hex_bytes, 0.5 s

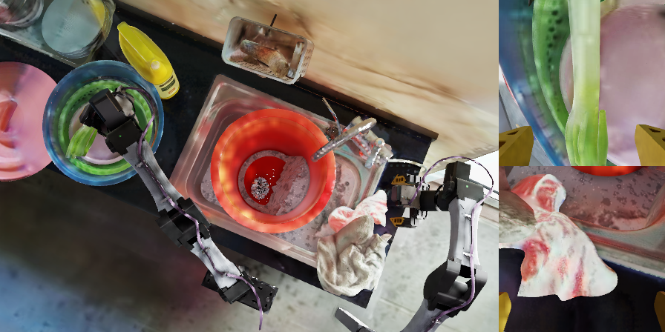R 418 1431 102, -68 73 5, 9 2 100, 93. L -407 1343 313, -57 77 27, 70 64 -33, 66. Camera 1675, 0 99 14, 100 0 0

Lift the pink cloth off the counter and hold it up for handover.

8047F980C7F28127FE0008028067FF80080080046B
